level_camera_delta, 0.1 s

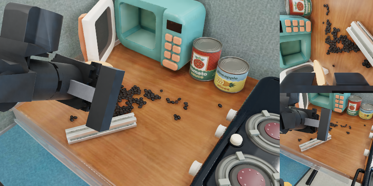R -120 317 426, 40 59 70, -28 81 -51, 4. Camera 393, 0 65 76, 100 1 0

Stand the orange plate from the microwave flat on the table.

R453522488488492509496
